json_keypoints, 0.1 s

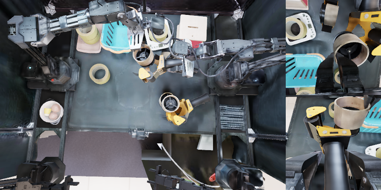R -12 -114 263, 0 70 -72, 100 0 0, 45. L 71 5 278, -4 -34 -94, -100 -1 5, 4. Camera -280 -4 959, 18 0 -98, 3 -100 0
{"right": {"points": [-11.8, -197.4, 349.0, -44.6, -113.7, 263.2, 20.1, -113.4, 263.1]}, "left": {"points": [76.1, 44.9, 390.9, 59.3, 4.5, 278.5, 82.8, 4.7, 277.4]}}

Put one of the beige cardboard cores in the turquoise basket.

{"right": {"points": [-10.4, -197.0, 348.5, -38.1, -114.0, 262.0, 16.4, -114.0, 261.8]}, "left": {"points": [83.7, 48.7, 400.3, 64.5, 7.0, 288.9, 84.5, 7.0, 287.3]}}
